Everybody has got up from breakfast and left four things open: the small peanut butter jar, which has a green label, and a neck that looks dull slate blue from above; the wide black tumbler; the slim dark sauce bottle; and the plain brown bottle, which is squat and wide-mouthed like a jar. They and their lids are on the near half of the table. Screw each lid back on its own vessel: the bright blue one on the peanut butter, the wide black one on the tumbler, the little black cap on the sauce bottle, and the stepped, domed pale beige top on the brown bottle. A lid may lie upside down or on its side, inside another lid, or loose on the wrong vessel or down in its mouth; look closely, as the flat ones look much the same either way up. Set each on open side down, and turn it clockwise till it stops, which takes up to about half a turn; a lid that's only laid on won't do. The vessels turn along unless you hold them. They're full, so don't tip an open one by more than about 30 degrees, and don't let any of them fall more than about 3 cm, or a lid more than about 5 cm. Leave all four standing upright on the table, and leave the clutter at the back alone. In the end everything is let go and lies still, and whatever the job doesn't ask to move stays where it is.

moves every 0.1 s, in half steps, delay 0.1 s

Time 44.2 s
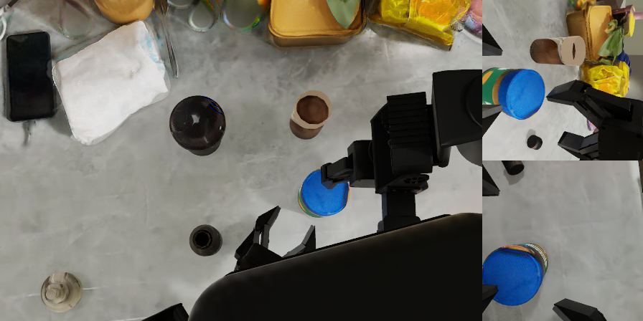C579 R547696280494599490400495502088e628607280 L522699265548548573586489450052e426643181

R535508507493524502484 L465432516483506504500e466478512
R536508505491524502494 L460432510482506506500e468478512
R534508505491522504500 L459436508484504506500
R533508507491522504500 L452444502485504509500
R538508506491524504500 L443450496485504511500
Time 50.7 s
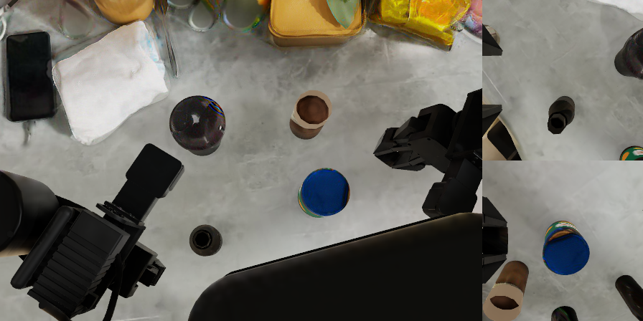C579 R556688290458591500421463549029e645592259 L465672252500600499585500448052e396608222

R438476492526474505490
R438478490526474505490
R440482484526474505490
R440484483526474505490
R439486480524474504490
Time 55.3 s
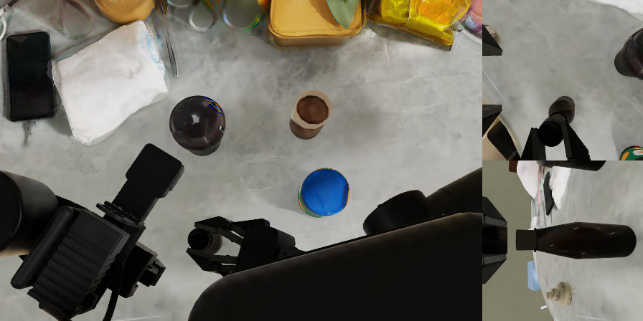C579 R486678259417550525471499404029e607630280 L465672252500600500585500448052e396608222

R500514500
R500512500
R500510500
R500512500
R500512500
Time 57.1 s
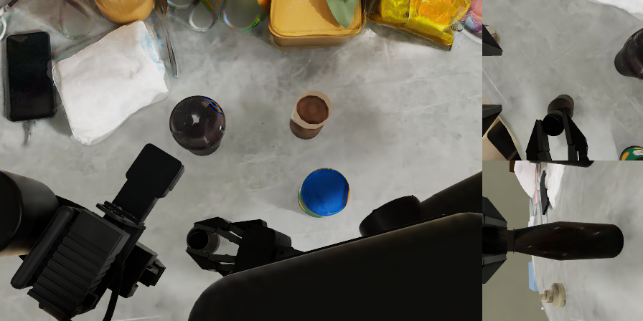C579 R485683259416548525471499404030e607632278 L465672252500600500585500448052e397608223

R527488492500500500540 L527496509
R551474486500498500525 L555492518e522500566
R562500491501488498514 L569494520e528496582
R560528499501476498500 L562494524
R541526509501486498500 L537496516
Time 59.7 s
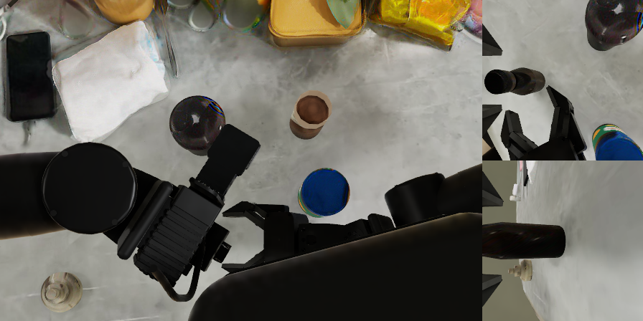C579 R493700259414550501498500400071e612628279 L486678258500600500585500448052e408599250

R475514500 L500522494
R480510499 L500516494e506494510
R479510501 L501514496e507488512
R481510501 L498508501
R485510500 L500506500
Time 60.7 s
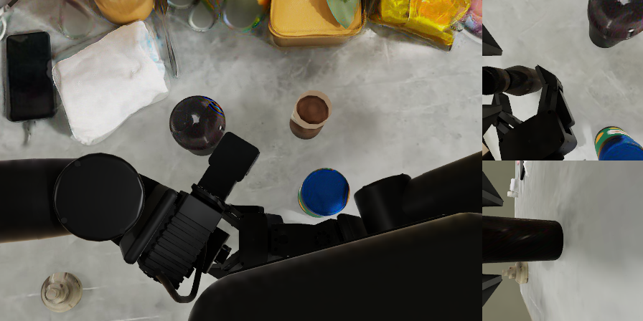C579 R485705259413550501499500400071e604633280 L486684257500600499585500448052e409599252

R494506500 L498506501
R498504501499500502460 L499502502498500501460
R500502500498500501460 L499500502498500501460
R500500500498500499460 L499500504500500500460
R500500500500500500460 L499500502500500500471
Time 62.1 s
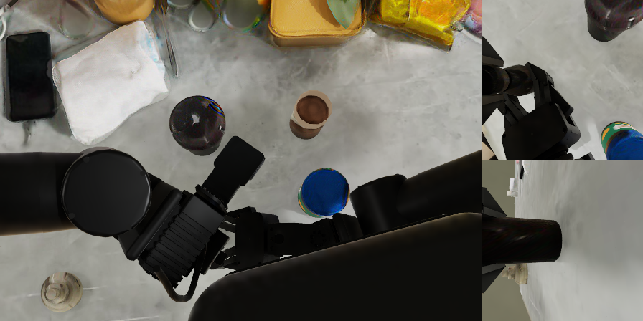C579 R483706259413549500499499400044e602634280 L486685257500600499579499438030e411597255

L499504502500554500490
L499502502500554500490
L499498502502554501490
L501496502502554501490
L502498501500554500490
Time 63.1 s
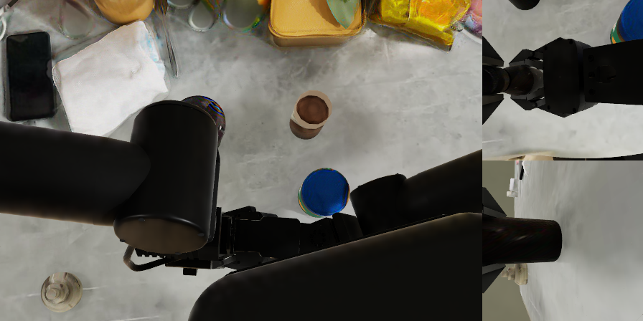C579 R483706259413549500499499400044e602633280 L486686258498600499489499401030e423593265

L499492496502556499490
L499490498502556501490
L499496498500556500490
L499502496500556500490
L497504495500556500490
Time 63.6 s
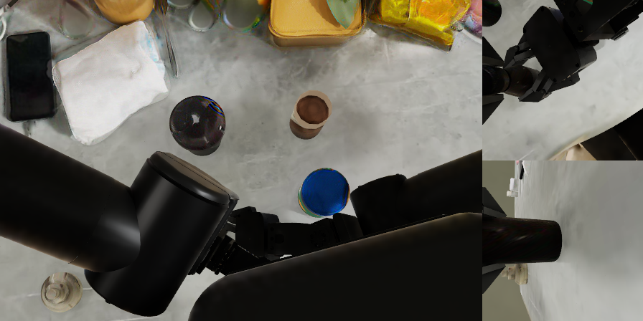C579 R483706259413549500499499400044e602633280 L486685258499600500443499418029e429575270

L497506495500556500490
L500500500500500500490
L500500500500500500490
L504502499501514498490
L501500498500508500490
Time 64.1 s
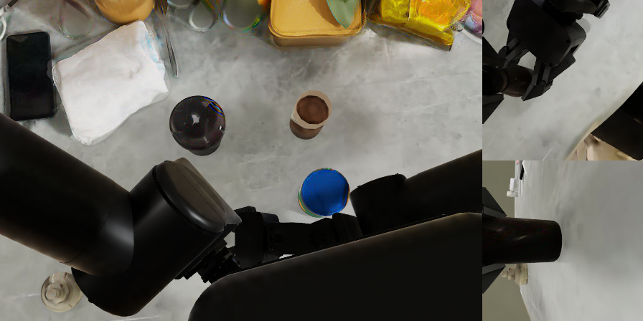C579 R483706259413549500499499400044e602634280 L486686258500600500425500434029e435566271

hold
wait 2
L502500499501518498490
L502504499501534498490
L500504500500540500490e508488500
L500500500500500500490
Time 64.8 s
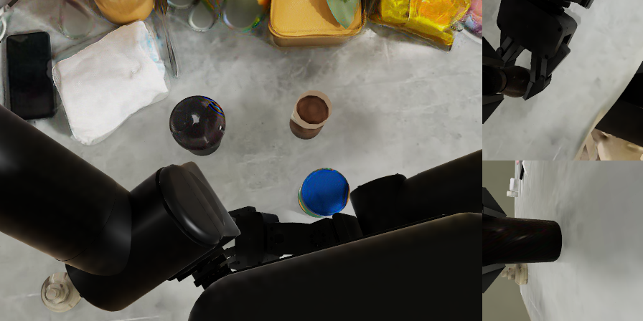C579 R483706259413549500499499400044e602633280 L486686258500600500414500449029e438562271

L500500500500500500490
L502500499500512500490
L500500500500506500490
hold
Le508494502
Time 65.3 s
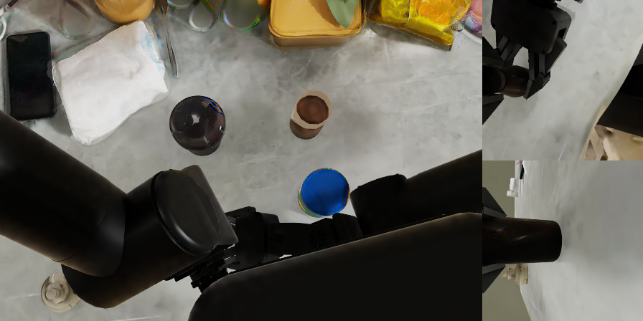C579 R483706259413549500499499400044e602634280 L486686257500600500412500453029e438563271

L499500502500516500490
L499504502500534500490
L500500500500500500490
L500500500500500500490
L502502499501510498490
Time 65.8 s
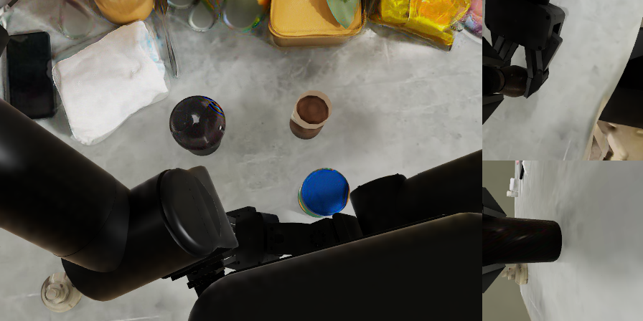C579 R483706259413549500499499400044e602634280 L487686257500600500408500461029e441560271

hold
hold
hold
L500500500500500500517
L500500500500500500517
L500500500500500500515
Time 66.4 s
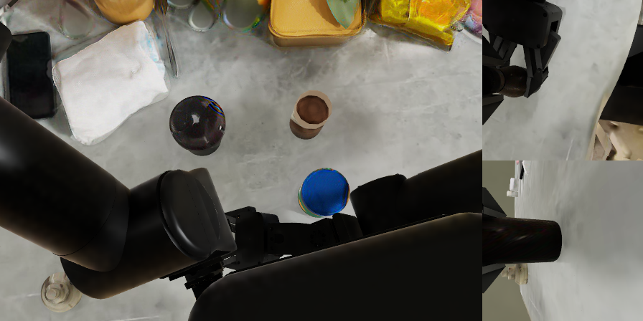C579 R483706259413549500499499400044e602634280 L487686257500600500407500464036e441560272

L500500500500500500505
hold
hold
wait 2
L496498501499484502500
L493498502501472502500
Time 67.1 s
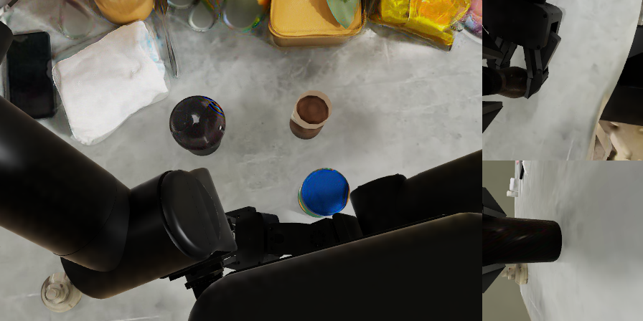C579 R483706259413549500499499400044e602634280 L486686258500600500408500462046e440562271

L501498498500438500500e421582488
L504500493499406498500e396636477
L513502483498396493500
L517502484498396493500
L521504483496440493500
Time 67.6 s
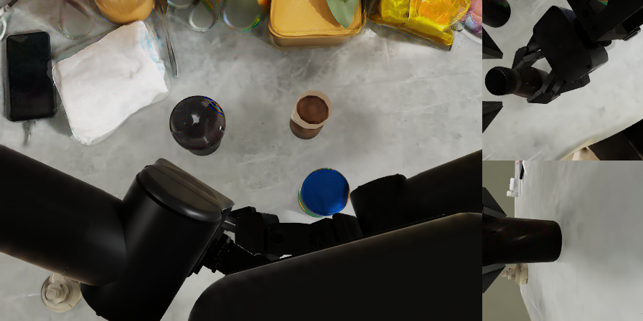C579 R483706259413549500499499400044e602634280 L484685260496600503455501411046e424584267

L517508482493482494500
L506504491
hold
hold
L500502500500484500500
L500504500500468500500
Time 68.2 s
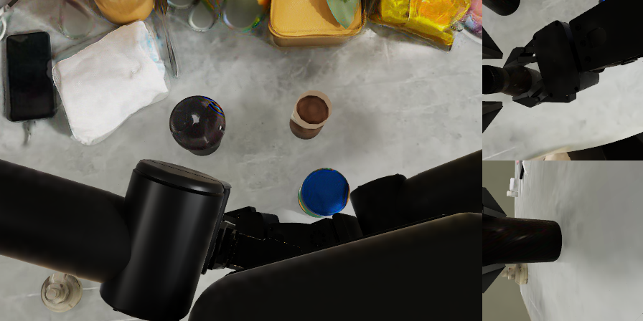C579 R483706259413549500499499400044e602634280 L486686257498600500473500404046e421601262

L505504503501442498500
L504502507501420498500
L503500505498400499500
L498498508499382502500e460470479
L484500514500376508500e447476464
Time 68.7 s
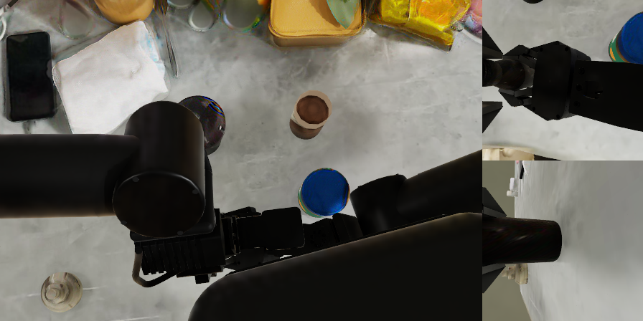C579 R483706259413549500499499400044e602634280 L489686256503600499523499403046e420605259

L475504510498386508500
L483504502499442504460
L494502490498488501460
L499500496498500499467
L499502498500500500471
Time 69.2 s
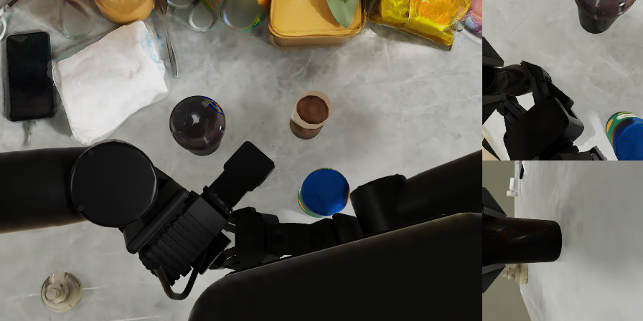C579 R483706259413549500499499400044e602634280 L486686258500600499575500434029e412603253

L498502499500500500471
L498502499500500500471
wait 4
L498500499500520500490
L498502499500540500490
L500502500500548500490
L500502500499548502490
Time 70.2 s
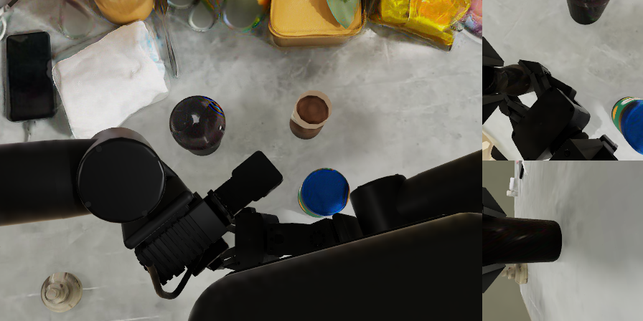C579 R483706259413549500499499400044e602634280 L486686257500600499561499421029e414603255

L498502501499546502490
L499502502500546500490
L500498500500546500490
L500494500502546501490
L500496500502546501490e518486519
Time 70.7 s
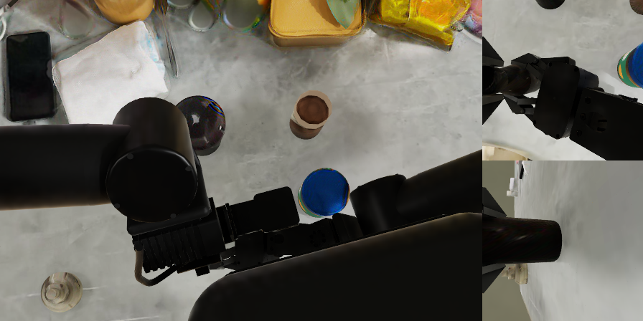C579 R483706259413549500499499400044e602634280 L486686258500600499522499402029e420602261

L501502498500548500490e514484516
L498500499500548500490
L498498499502548501490
L499496498502548501490e517418529
L499504502502568501490e529382540
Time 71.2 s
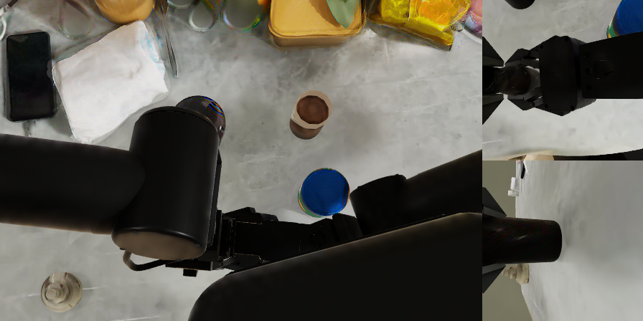C579 R483706259413549500499499400044e602634280 L486686258500600498488498401030e422599263

L500500500500500500490
L500500500500500500490
L506504500497512497490
L501498498500508500490
L501496498
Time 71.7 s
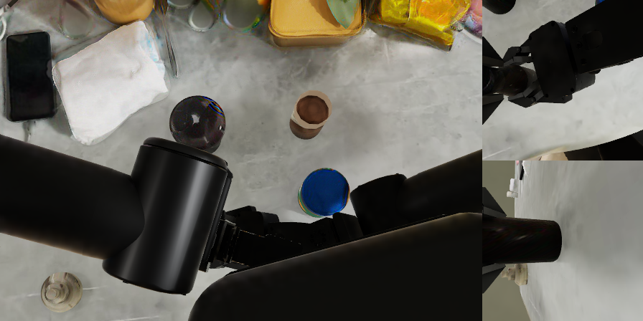C579 R483706259413549500499499400044e602633280 L487687258501600498471499404029e423591266

hold
hold
hold
L500498500502522499490
L500502500502542499490
L500500500500500500490
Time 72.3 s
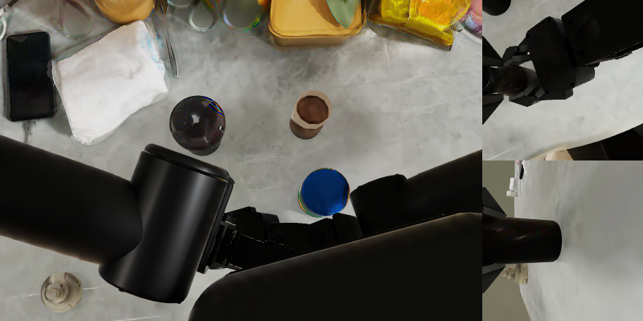C579 R483706259413549500499499400044e602634280 L487687257501600498461499408030e424588267

L500500500500500500490
L504502499499510498490
L500498500500506500490
hold
hold
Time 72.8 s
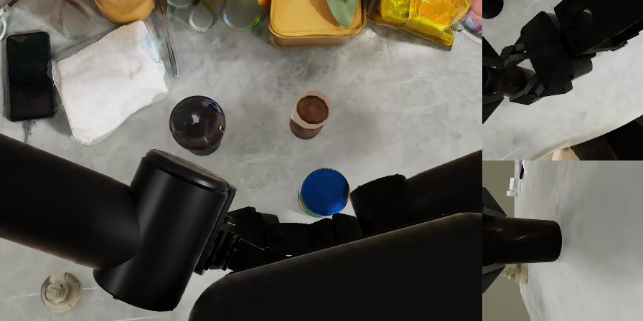C579 R483706259413549500499499400044e602633280 L487687257501600498458499409029e425584268

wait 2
R502498501500500500525 L500498500500502500524
R502498501500500500525 L500496500500502500524
R522488502500500500540 L498468499501500498540
R539476502500500500525 L496440499500500500540
R530484504500500500514 L497454505502500501529
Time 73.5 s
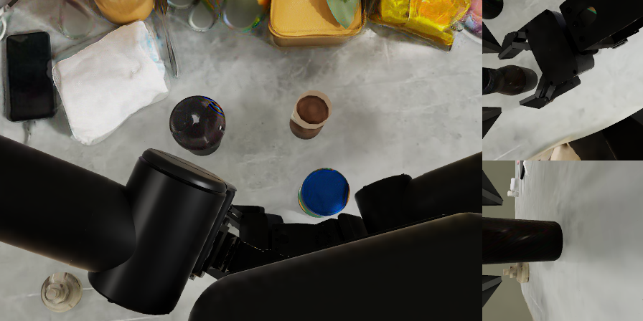C579 R486704259413549500499498400078e605632280 L487682256501600497457498410065e423581266

R530480504501500498500 L476466506500510492514
R542468505 L449466497496520484500
R552464515502498492500 L421484502496522484500
R550462521503498488500 L415506503494522482500
R527470517503498495500 L435512502496510491500
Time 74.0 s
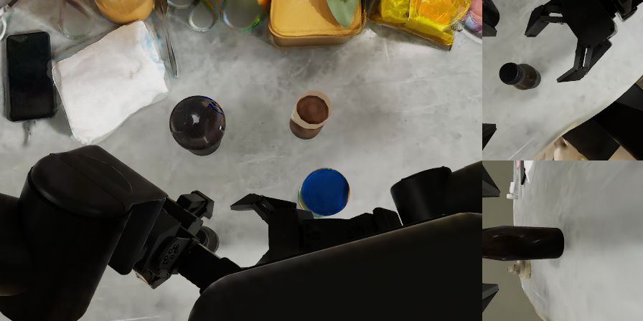C579 R497698260415553499500499400086e615624280 L480675256515599493441503419086e410565252

R527470522503498490500 L437516502496508493500
R540462529503496482500 L438520499496522484500
R527464532505496487500 L441520503496512491500
R524470535505496487500 L444526500501512498500
R534472538503496482500 L441534495506524500500
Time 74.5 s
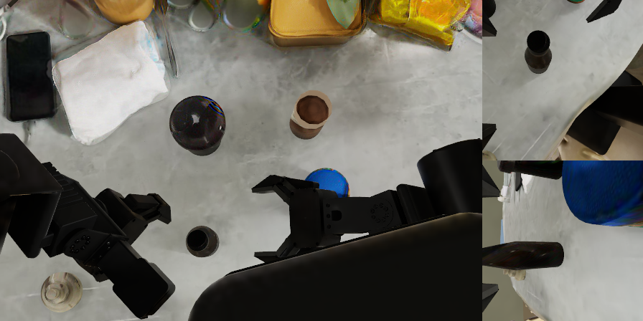C579 R506691265423564498503500400086e621613283 L466679256523597487430507429086e401562238

R528472542506498485500 L444534492504518499500e474530464
R532476545506496485500 L457538491509514506500e472540464
R543480548503494480500 L466548489515514512500
R534482546505498487500 L478536482510512509500
R532484545505498487500 L487534478512508511500e488534484
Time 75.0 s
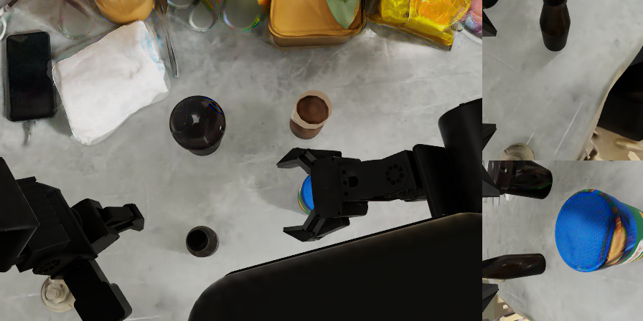C579 R516687275435576496507501400086e624604285 L455688256516599495418510444086e397568233

R545490549503496480500 L486540484518508519500e485550486
R532488545505498487500 L498532475512506511500
R533490548505498487500 L499530473512506511500
R547496549503496480500 L490536475518506519500
R536494546505498487500 L498530468511506513500e491556485
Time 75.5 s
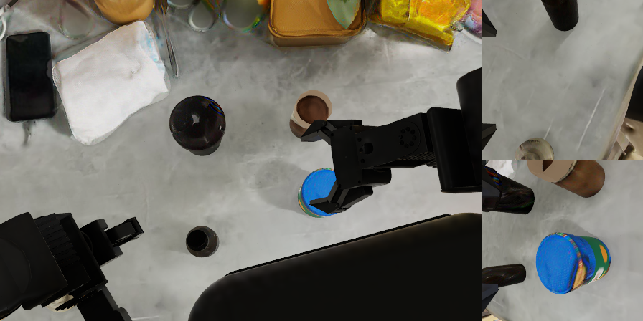C579 R526686285447585496511502401086e626597285 L451696256501599512413507451086e396576232

R534492546505498487500 L496530460510506511500e486562467
R547496549503496480500 L483534469519504515500
R536494546504498486500 L485530461509504513500
R534494544504498485500e499492502 L481530452510508511500e490548458
R548496547504496478500 L471526460521510514500e485554432
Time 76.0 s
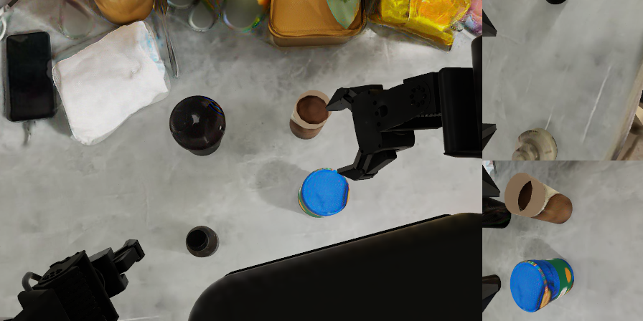C579 R537685296461592496514502401086e626592286 L448702251490595528409503459086e395589229

R531494541504496486500 L471526451512502511500
R531492541504496485500 L467522442510504509500
R542494544504496478500 L457514441520510509500e486518401
R531492539504496485500 L456516437512508509500e486510393
R526492534504496486500 L452514438510504509500
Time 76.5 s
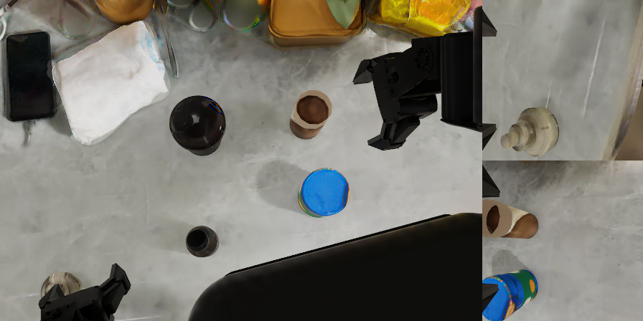C579 R547684305476597497518501402086e625589288 L442704244486587547405502468086e392597214

R529492532504496485500 L455506449517508506500
R525492531504496485500 L455510441513506507500e503490402
R517494521503498488500 L466506454509504504500e507488411
R514494518503498490500 L470514474505500503500
R514494518502498492500 L478522490503502503500
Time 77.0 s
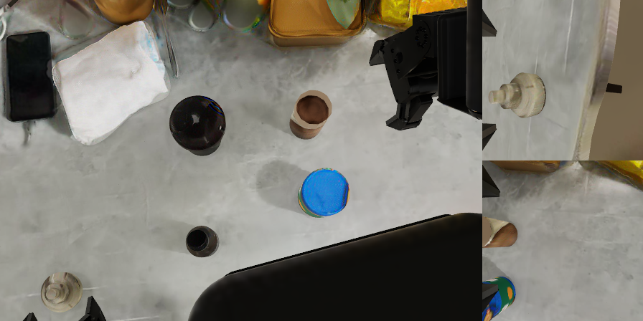C579 R554683312490599499521501402086e622586291 L431706233485579560404501474086e392596193

R512494518502498492500 L488522497e502516507
R511496513502498492500 L491520494499502502500e504510493
R508496510502498494500 L489514493501500502500
R506496510 L492514490502502501500
R506498510501498496500 L494512492
